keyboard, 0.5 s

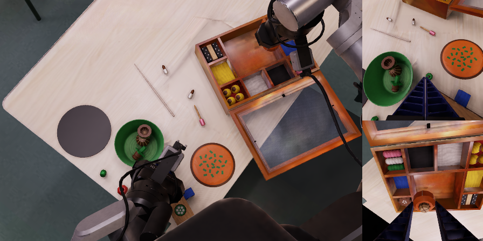R 220 988 473, 0 100 10, -93 3 -37, 41. L -30 1033 182, 25 74 62, 86 13 -50, 3. Camera 1105, 0 96 27, 100 0 0

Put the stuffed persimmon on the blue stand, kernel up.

R> d46 f19 w20 i2 e35 j1 x41 L> x1
